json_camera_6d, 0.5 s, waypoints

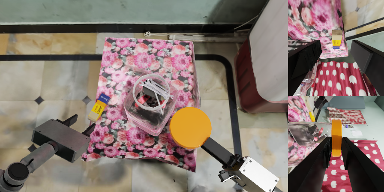R 174 131 668, -77 -60 22, -3 -31 -95, 19. L -208 94 848, 30 -29 91, -90 -41 16, 61. Camera 917, -3 -31 -95
{"right": {"position": [0.174, 0.131, 0.668], "rotation": [-0.636, 0.739, -0.222, -0.032, -0.313, -0.949], "gripper": 0.019}, "left": {"position": [-0.208, 0.094, 0.848], "rotation": [-0.327, 0.864, 0.382, -0.897, -0.411, 0.161], "gripper": 0.061}}

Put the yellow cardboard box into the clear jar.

{"right": {"position": [0.173, 0.131, 0.668], "rotation": [-0.636, 0.740, -0.221, -0.032, -0.312, -0.949], "gripper": 0.000}, "left": {"position": [-0.203, 0.082, 0.903], "rotation": [-0.344, 0.856, 0.386, -0.888, -0.430, 0.164], "gripper": 0.061}}
